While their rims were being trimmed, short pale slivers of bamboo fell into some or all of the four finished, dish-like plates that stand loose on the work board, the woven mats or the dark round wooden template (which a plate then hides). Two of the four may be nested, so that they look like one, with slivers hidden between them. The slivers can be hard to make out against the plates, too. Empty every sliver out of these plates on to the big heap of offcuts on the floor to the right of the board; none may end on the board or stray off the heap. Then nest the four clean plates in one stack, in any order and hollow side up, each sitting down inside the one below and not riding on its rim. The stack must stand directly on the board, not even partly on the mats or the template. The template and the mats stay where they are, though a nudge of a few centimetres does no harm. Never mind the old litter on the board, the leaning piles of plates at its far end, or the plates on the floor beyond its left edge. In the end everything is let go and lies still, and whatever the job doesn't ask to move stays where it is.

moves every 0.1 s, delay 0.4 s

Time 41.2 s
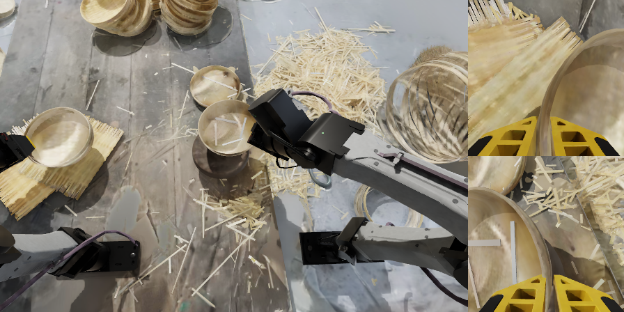C567 R525637325481583553588538472004 L380647321512574566588461528006

R521501521500498500500 L532507492494495495500
R523502523499498499500 L535509492493495495500
R528501528500499499500 L541507491494495495500
R520499522 L530509492494494496500
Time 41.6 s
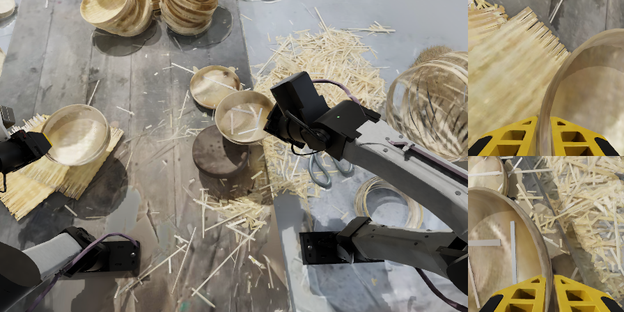C567 R535637332485584553588535469004 L392643321513574566588461526006

R520498523501498500500 L529512492493493496500
R523498525501499500500 L532515492492493496500
R528499530501500500500 L537514491493493497500
R522499523 L525514492493492497500
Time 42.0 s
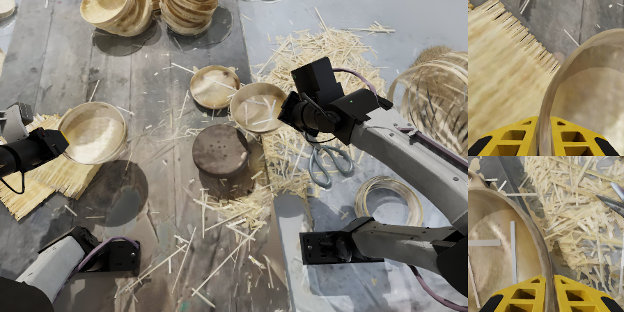C567 R544638340489584553589532467004 L405640321515573567588460524006

R521499523501498500500 L523516492493491497500
R523498526501499500500 L526518493492491498500
R528498531 L533517493493492499500
R522499524501499500500 L521516495494490500500
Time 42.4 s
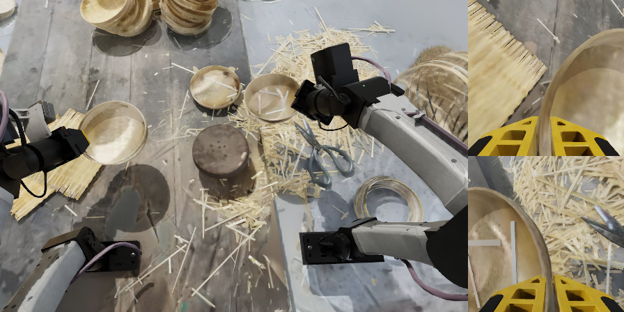C567 R554638347493585553589530465004 L418638320518573566588459522006

R522500523501499500500 L518517496494489500500
R524501526502499500500 L521516498495489501500
R530503530502500500500 L528515498495490501500
R523504523 L518515500496489502500
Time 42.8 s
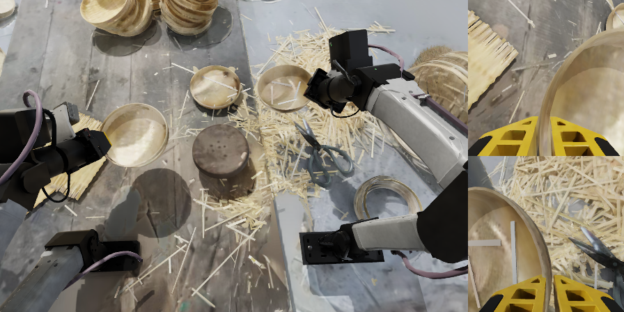C567 R563638356496585553589527463004 L431637318521574564588457520006

R522505523501500500500 L516513502497488502500
R524506526501500500500 L521509504498489502500
R530508530502501500500 L528507504499490502500
R524508522 L520502507501489502500
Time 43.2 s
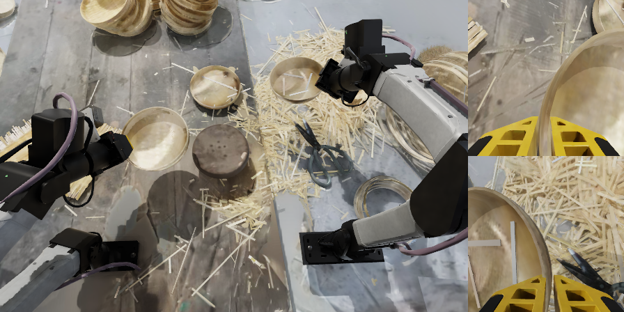C567 R572639363499585553589525461004 L443638317522575562588457521006

R524508522501500500500 L520498509503489501500
R525508525502500500500 L525497509503490501500
R530510530502501500500 L532498508502491501500
R524510522 L523499508503491502500
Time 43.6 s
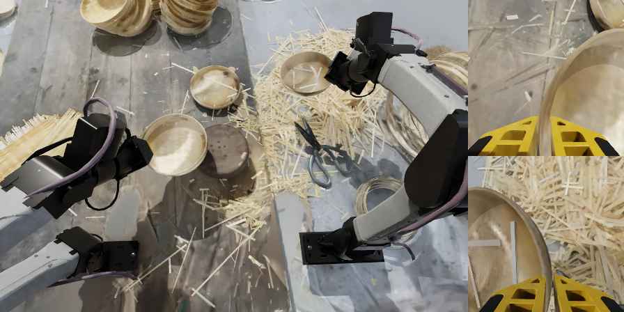C567 R580642371503585553588523459004 L454641315521578559588459523006

R525507522501500499500 L524499509503491501500
R527504525502500497500 L528499509504491501500
R534504529502500496500 L535498509503492501500
R528506520501500497500 L524499508503492501500
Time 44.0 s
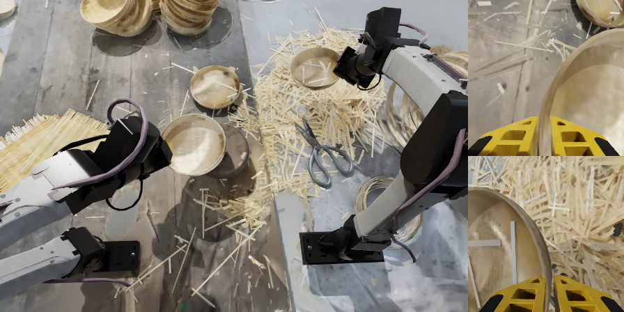C567 R589645379506585553588520457004 L465641314520579558588459524006

R530503518500500493500 L511508509504492501500
R533498519499500490500 L502518508504493502500
R540495523499501487500 L500527506503494503500
R535498516499501489500 L494530502501494506500
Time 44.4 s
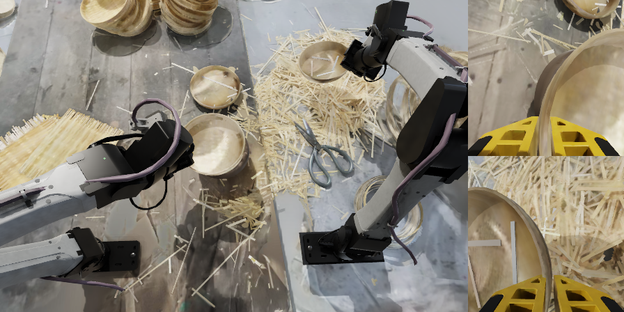C567 R597646387510584554588518457004 L477640314520579558588459525006

R534499512498501487500 L490528500500495507500
R533498510498501485500 L490521501501495506500
R533496509498501479500 L490518501501495506500
R534496505497502475500 L489518501500496506500
